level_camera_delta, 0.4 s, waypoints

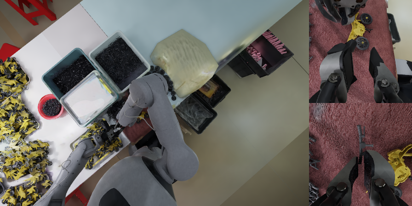R -131 904 -7, 11 98 18, 84 0 -55, 7. L -222 810 -120, 80 36 48, 60 -34 -73, 15. Camera 930, 0 100 5, 100 0 0

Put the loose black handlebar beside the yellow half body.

R500508501500500500493 L500500500500500500499
